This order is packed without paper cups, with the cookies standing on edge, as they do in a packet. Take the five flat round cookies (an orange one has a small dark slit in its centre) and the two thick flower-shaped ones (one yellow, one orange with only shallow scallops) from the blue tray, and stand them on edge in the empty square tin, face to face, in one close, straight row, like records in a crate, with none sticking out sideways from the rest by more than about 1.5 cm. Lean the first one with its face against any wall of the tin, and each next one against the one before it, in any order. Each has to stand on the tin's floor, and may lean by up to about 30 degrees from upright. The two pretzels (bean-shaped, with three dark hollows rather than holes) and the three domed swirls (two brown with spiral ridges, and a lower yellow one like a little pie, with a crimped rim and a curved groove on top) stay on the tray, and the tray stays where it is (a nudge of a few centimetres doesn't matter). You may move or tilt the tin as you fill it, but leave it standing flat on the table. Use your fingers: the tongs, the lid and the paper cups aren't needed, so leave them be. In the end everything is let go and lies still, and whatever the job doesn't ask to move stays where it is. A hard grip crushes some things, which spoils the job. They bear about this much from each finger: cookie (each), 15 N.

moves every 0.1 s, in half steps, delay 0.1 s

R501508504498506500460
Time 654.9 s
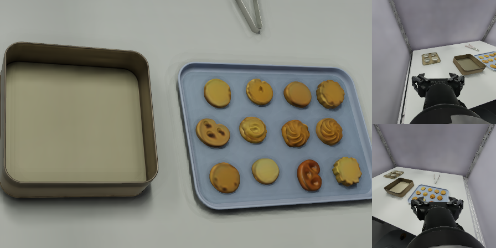C559 R624634309466557574590499543102e644595165 L453636283504558581600501494102e482587136

R501516506494510499460
R498536516488522500466e506516515
R498552526482532499485e572482532
R488562526480534501495
R489570520476534496500
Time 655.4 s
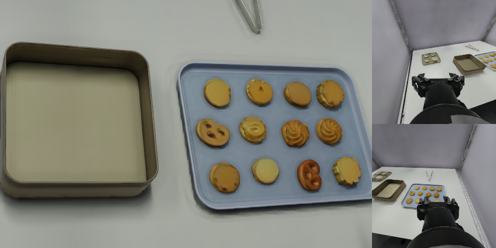C559 R627641314481564574597502523060e650596170 L453636283504558581600501494102e482587136

R491578517472536498500e619492616
R493580521472538498500e579532628
R497580522474538496500e530566620
R493574521476536496500e486586603
R491558519482530499500
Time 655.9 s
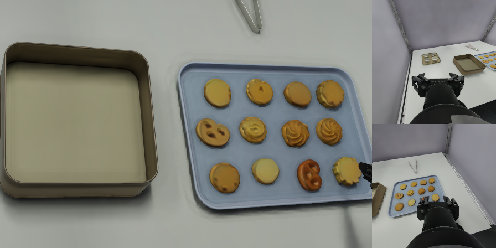C559 R627659319506579561599501489059e669599192 L453636283504558581600501494102e482587136

R492542515488522500500
R495528507494514501500e500518540
R495514503498506502500e531488537
R504504501
hold
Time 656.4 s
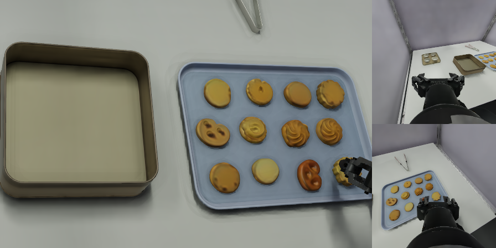C559 R626667321514583553597500475059e666608204 L453636283504558581600501494102e482587136

hold
hold
R500506502
R501510504
R503512507e534478530
R501510504e545468537
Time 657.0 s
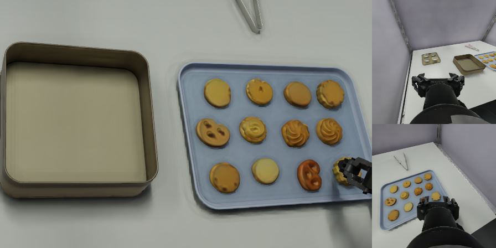C559 R626668321514584553597500474059e667607205 L453636283504558581600501494102e482587136

R503508505
R502510502
R501512504e528478531
R501508504e535470538
R503508505
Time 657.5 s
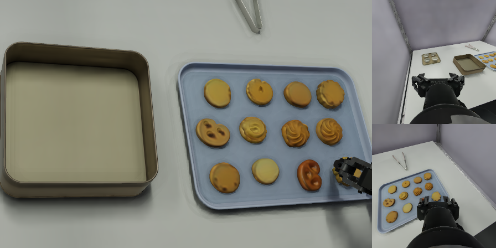C559 R627671322514584553597500474059e674602212 L453636283504558581600501494102e482587136

R501510504
R499512504e513488522
R499508504e516484525
R502510502
R500512502
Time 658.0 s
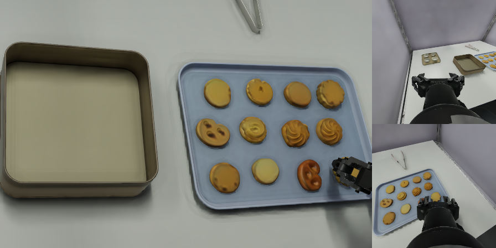C559 R627673323515583553597499474059e679598216 L453636283504558581600501494102e482587136

R500512502
R500508502e506494515
R498506502e508492515
R500504500
R498506500
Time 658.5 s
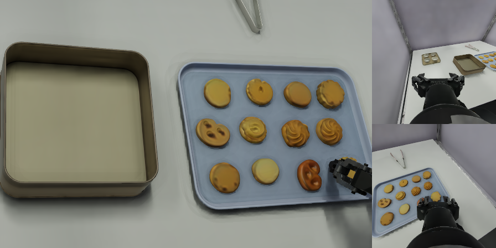C559 R627675323515584553597499474059e680597218 L453636283504558581600501494102e482587136

R500506500
R500506500
R498504502
R498506500
R498508500e502498511
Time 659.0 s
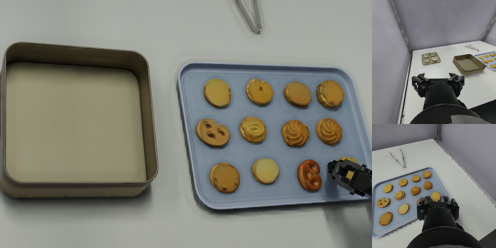C559 R627676324515583553597499475059e680597218 L453636283504558581600501494102e482587136

R500500500
R500500500
hold
hold
hold
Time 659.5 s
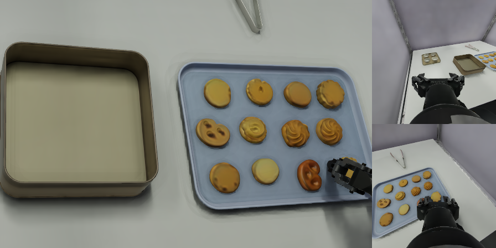C559 R627676324514583553597500475059e680596219 L453636283504558581600501494102e482587136

R498498498500500500495
R499498496500502498495
R499498496500502498495
R494498497500500502495
R496498499500498502495
R498498500500498500495
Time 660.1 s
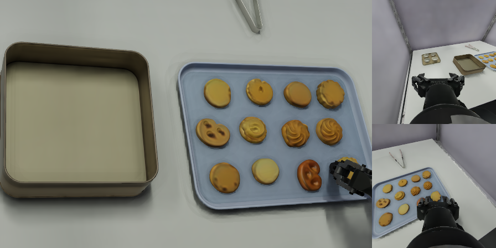C559 R627676323515583553597499474052e680597219 L453636283504558581600501494102e482587136

R498498500500500500495
R498498500500500500495
R498498500500500500495
R498500500500500500495
R498500500500500500495
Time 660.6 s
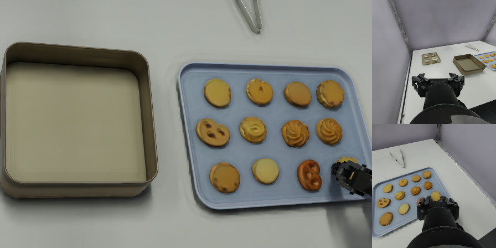C559 R627676323515583553597499474045e680597219 L453636283504558581600501494102e482587136

hold
hold
hold
R500476502500500502495
R500454500499502504495
R489410504496508514495
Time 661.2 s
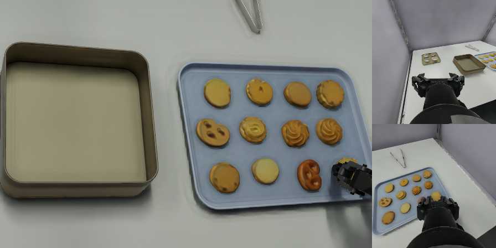C559 R627673323514584552596500474042e680596220 L453636283504558581600501494102e482587136

R473384502490514525508
R465400515495512519500
R463440516500508512500e504500541
R472478508499502508500e506492529
R495492505
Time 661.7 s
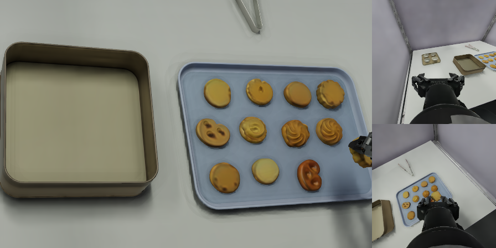C559 R619655323506589545593512465042e682595225 L453636283504558581600501494102e482587136

hold
hold
hold
hold
hold
hold
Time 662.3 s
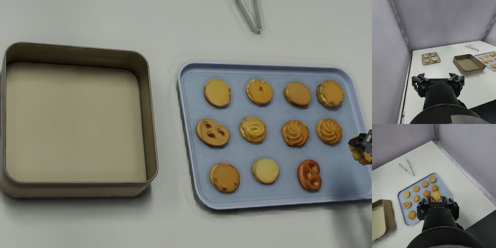C559 R619655323506589545593512466042e681595227 L453636283504558581600501494102e482587136

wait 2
R482498499499502504500
R465498501497506508500
R417500501491512519500
R380498503487514528500e447562569
R355496506486516534500e444552584
R363494509487516530500
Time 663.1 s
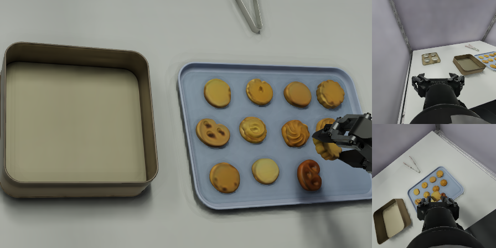C559 R602655323496592539587523456042e673605235 L453636283504558581600501494102e482587136

R357496506485516532500
R362496505485516532500e447524579
R363496507485516530500
R360498504485516530500
R358498502485516532500e423536540
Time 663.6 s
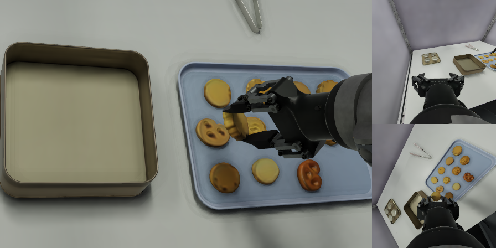C559 R567653325475592529570538439042e658614253 L453636283504558581600501494102e482587136

R358498502485516534500e431526538
R364498505485516532500
R362500501483516530500
R363508497483516530500
R365514497485516532500e429524501
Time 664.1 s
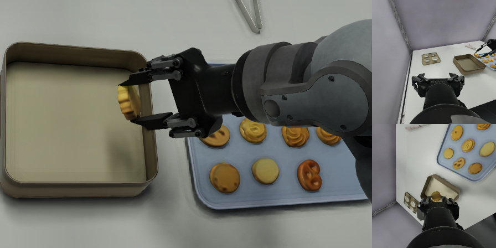C559 R533652326453585523547546425042e639623259 L453636283504558581600501494102e482587136

R394530491486514526500e456514495
R425540490489510517500
R457528491493506509500
R478520488493502505500
R490506496e505496507
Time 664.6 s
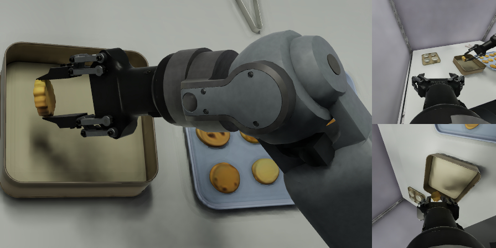C559 R512658326441578521531546417042e628627257 L453636283504558581600501494102e482587136

R496504497e509494509
hold
hold
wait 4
R496512499
R494524497
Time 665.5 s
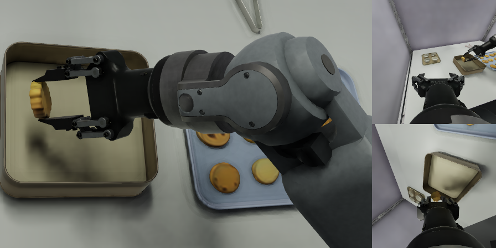C559 R512659326440577520531545416042e628626258 L453636283504558581600501494102e482587136

R489546494
R485560492
R483556489e496502497
R481546489e497500504
R485526494
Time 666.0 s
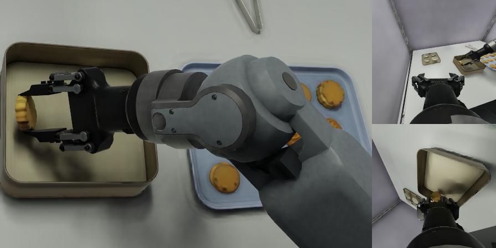C559 R508669325440577520530546416042e627627256 L453636283504558581600501494102e482587136

R490512498
R488500500
R490500498e504494515
R494500499500498500514e509492518
R500502500502498498507
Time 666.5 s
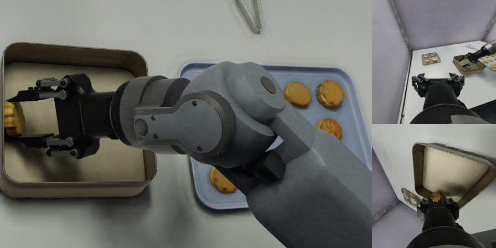C559 R505671324440577520531545416043e626627258 L453636283504558581600501494102e482587136

hold
hold
hold
hold
R508484501
R516468501
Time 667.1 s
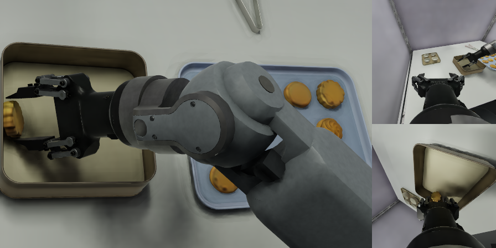C559 R506671324440578520531546417049e628626260 L453636283504558581600501494102e482587136

R545432509504496490500
R569404515507492481500
R595408529514490474509
R610434532517488470509
R626468534515486468507
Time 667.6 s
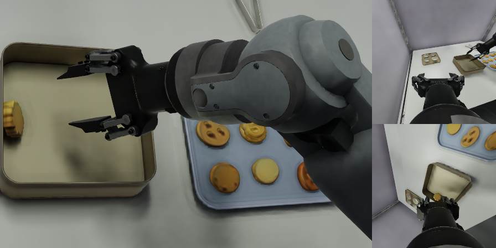C559 R522656327452585521543543421053e637619268 L453636283504558581600501494102e482587136

R630484537513486470500
R636496538513488468500
R636498536513488468500
R632498533513488468500e578426516
R634498535514488466500e577420514
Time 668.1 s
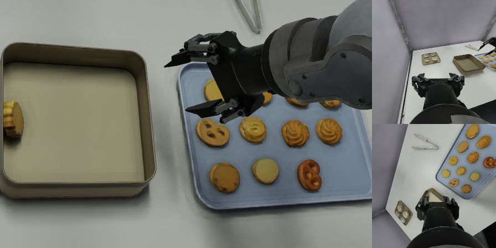C559 R555654335474593527563537432058e655605274 L453636283504558581600501494102e482587136

R636496538514488466500
R634498533511488467500
R636498534511488467500
R636498534512488465500e558436481
R635498531511488467500e554438478
